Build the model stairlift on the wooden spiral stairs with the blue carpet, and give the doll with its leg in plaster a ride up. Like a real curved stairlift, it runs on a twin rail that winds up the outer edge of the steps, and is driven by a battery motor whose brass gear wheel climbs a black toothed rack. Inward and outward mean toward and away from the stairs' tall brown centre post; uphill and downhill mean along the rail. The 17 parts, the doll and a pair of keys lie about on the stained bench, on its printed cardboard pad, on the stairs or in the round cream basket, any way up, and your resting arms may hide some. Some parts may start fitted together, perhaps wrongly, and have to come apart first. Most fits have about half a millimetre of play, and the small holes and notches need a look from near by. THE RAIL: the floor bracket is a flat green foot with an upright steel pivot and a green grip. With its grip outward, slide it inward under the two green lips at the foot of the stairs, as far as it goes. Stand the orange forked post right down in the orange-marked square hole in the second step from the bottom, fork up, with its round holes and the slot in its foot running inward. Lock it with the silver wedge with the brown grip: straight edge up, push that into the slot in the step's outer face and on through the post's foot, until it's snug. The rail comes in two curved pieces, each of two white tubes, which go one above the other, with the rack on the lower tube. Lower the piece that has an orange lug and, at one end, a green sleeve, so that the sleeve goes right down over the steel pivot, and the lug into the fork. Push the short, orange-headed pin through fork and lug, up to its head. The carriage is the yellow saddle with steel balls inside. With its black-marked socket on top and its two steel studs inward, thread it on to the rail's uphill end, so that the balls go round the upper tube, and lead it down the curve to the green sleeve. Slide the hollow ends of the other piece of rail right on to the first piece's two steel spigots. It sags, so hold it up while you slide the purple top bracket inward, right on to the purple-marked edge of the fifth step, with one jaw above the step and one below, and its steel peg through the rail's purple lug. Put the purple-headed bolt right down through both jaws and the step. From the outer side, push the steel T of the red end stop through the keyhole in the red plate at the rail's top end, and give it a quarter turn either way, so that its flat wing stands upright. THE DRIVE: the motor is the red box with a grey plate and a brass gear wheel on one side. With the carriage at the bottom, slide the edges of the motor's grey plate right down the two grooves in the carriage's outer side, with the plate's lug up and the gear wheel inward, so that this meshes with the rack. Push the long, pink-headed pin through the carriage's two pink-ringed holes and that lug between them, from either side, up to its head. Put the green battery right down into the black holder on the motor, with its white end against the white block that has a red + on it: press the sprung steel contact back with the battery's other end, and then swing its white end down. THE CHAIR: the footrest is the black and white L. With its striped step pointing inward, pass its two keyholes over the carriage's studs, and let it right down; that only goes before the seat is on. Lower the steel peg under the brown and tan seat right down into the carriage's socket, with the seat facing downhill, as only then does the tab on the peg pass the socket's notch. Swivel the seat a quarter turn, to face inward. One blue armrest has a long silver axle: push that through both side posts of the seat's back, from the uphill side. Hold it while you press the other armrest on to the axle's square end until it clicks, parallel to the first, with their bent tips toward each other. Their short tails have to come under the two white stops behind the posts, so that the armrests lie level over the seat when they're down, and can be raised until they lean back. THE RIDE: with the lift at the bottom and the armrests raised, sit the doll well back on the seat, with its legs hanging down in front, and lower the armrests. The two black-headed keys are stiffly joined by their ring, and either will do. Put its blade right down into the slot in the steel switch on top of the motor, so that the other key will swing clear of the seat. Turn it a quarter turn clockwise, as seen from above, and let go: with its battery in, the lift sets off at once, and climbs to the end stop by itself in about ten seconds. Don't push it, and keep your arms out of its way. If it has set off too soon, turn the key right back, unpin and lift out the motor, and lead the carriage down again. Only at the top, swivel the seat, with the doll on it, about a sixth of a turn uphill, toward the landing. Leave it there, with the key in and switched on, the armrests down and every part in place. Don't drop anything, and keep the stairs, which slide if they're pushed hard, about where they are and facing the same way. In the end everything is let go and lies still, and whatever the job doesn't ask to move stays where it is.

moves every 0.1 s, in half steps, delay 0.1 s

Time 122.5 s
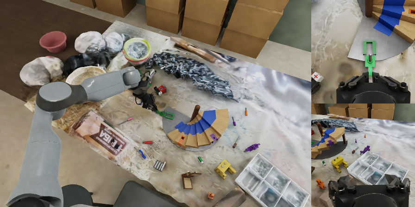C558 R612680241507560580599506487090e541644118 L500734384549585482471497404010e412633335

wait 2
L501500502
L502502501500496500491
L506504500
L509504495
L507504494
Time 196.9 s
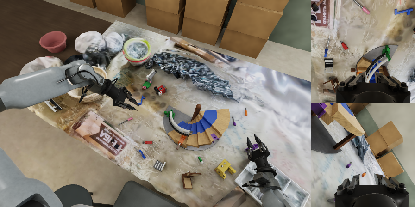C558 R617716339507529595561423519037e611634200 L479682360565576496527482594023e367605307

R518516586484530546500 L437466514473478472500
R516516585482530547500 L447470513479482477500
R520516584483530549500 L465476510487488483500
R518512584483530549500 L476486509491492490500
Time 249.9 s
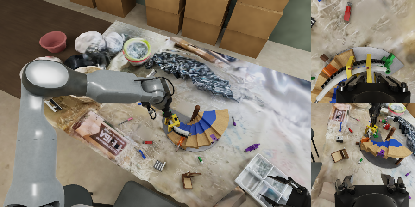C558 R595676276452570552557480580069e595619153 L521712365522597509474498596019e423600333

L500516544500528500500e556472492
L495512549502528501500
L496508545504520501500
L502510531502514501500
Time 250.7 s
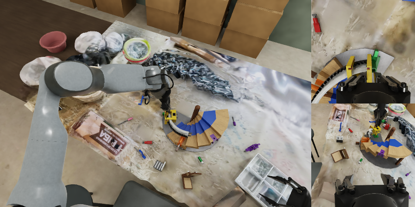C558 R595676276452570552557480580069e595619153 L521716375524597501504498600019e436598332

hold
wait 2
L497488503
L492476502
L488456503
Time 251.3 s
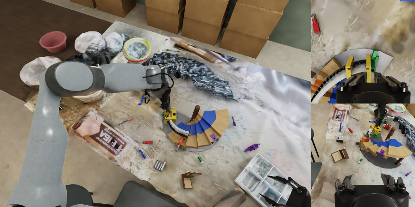C558 R595676276452570552557480580069e595619153 L521715375524597501504498600019e436597332

L486446502
L490454501
L493470498
L495488495e502482493
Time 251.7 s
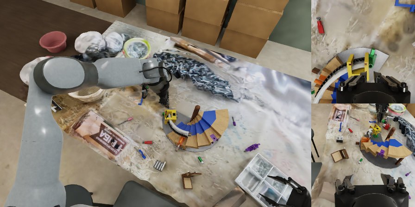C558 R595676276452570552557480580069e595619153 L519707376524597502504497600019e433592330

L498494499e505488495
L501498496
L501498496
L501498496
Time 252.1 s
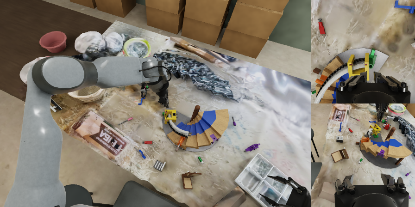C558 R595676276452570552557480580069e595619153 L518706376524597502504497600019e433591329

hold
hold
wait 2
L488502503496496495519
L474504505495490491519
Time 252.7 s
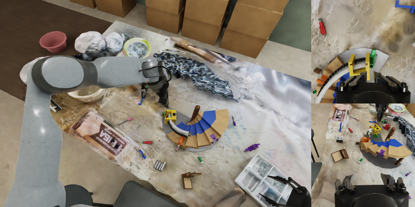C558 R595676276452570552557480580069e595619153 L518706376525597501503498600023e430591329

L446508513491482482514
L429512512485476475500
L409516517481470470500
L410516513483468468500
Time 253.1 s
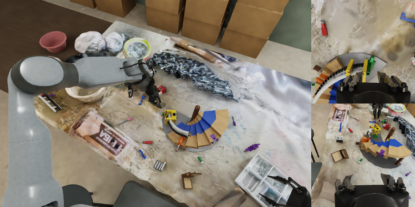C558 R595676276452570552557480580069e595619153 L507706379538592498490506599037e416595329

L405520510483466469500
L407518508483468469500
L407518510484468467500
L407518510484466467500
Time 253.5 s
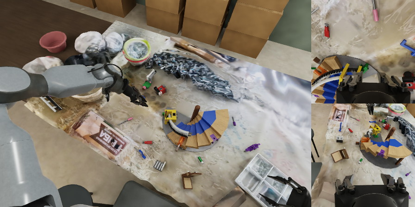C558 R595676276452570552557480580069e595619153 L488708383559581500470522593037e391604325

L406518506487464468500
L408516505489466468500
L408516505489466468500e424546445
L404516506489464470500
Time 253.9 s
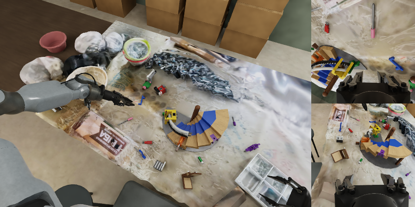C558 R595676276452570552557480580069e595619153 L468710386576564511456539581037e372614314

L402514505492464471500
L405514502492464471500
L404512500494462471500
L404512498494462473500
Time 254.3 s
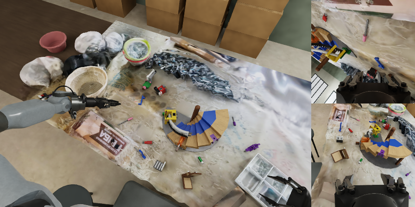C558 R595676276452570552557480580069e595619153 L448711388583548529446554565037e359623302

L401512495494462473500
L403508496495464474500
L401510495495462476500
L401506495496462478500
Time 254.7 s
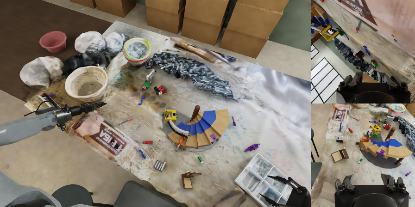C558 R595676276452570552557480580069e595619153 L425712389579531554443568546037e350629288

L402508490494462479500
L402502492496460478500
L402502492496460480500
L403502494495460483500
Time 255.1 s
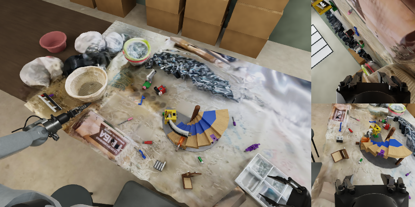C558 R595676276452570552557480580069e595619153 L403713387564522574443578526037e345634275

L404498498496460485500
L402494501496460485500
L403496502496460485500e492508450
L402496505496460485500e494506458
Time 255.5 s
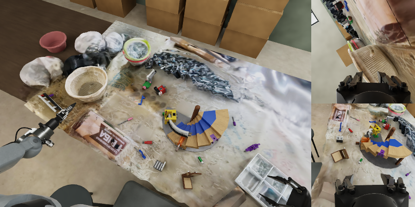C558 R595676276452570552557480580069e595619153 L382713387542519589448585507037e343637262

L403502502492460488500
L401504501492458488500
L404506504492460488500
L405510508490460488500
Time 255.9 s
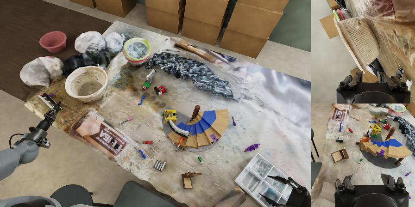C558 R595676276452570552557480580069e595619153 L361716387516522596457589487037e342639255

L406516512490460488500
L410524513488462489500
L423532514487468491500
L435532512490474493500
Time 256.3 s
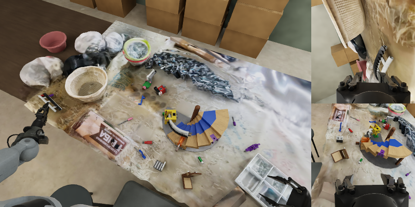C558 R595676276452570552557480580069e595619153 L343721388492530595471590469037e343642254

L458524512493482496500
L469516507496488499500
L485506504
L492504500
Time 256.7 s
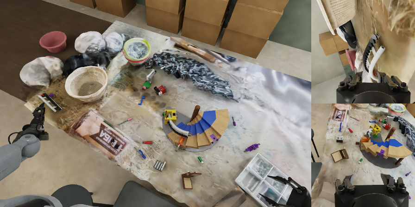C558 R595676276452570552557480580069e595619153 L337724390484534593476590463037e343644256

hold
hold
L496498501
L496498501
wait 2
L492502517
L486506531504500499500
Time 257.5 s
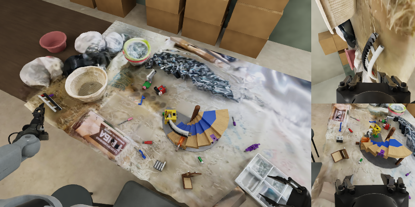C558 R595676276452570552557480580069e595619153 L337725390484534593476590463037e343644257

L487508541
L485514542
L490510538
L492508529
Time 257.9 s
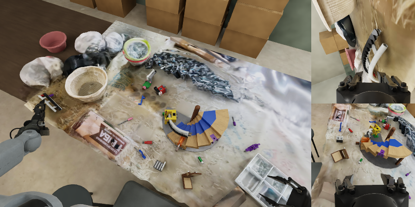C558 R595676276452570552557480580069e595619153 L334727399484532593476590465037e345647264

L494508514
L497502505
hold
hold
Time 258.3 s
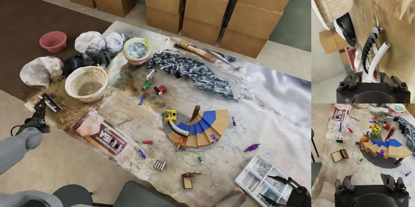C558 R595676276452570552557480580069e595619153 L334727401484532593476590465037e345648266

hold
L502502499500500500463
L502502499500500500463
L502500499500500500474
L500500500500500500489
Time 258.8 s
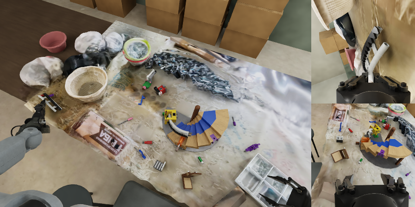C558 R595676276452570552557480580069e595619153 L334727401484532593476590465012e345648266

L500500500500500500489
L500500500500500500489
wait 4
L500480500
L500462500
L507444504
L513438503502502501490
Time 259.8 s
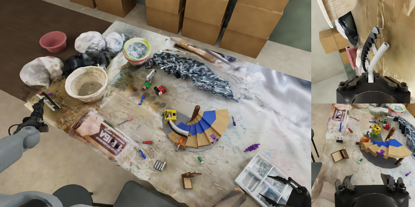C558 R595676276452570552557480580069e595619153 L333722401484533593476590464012e344645264

L533444499505508503490
L551456496507512504490
L581456494508516508490
L602448492510520512490
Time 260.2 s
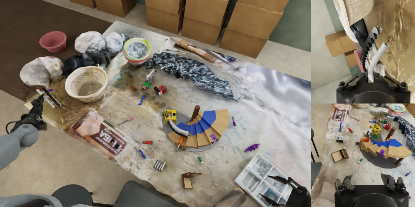C558 R595676276452570552557480580069e595619153 L340712401488529595471591469012e343642260

L618448492510524514490
L620454491508526514490
L626462489506526513490
L626466489504524513490
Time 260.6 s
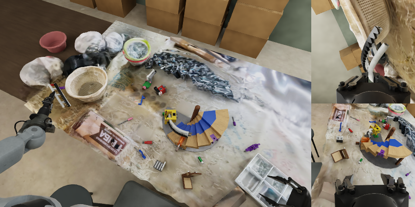C558 R595676276452570552557480580069e595619153 L365702399503522597456588481012e343638259

L629474486502526514490e500494508
L629478486502526516490e502496514
L627482485502524514490
L630486482500524515490
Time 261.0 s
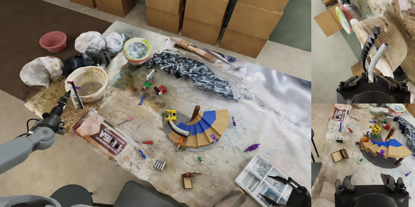C558 R595676276452570552557480580069e595619153 L387698397515522596445583490012e343636262

L629488478500524515490
L631486478500526515490
L628488476501526516490e508494537
L626486475501524516490e510496543
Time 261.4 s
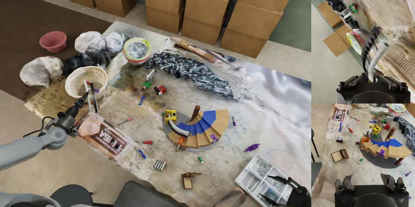C558 R595676276452570552557480580069e595619153 L413696394529525593435576500012e344633270

L627486472501524516490
L629484470501526516490
L626484467501526516490
L623484465503524518490
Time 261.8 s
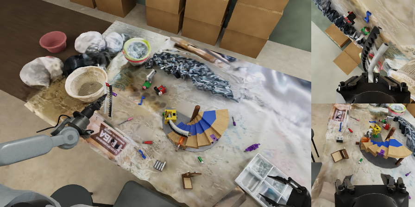C558 R595676276452570552557480580069e595619153 L441693388541530586425565513012e348631282

L624484461503524518490
L623484457503526518490
L620480454505526519490
L618476454507524519490
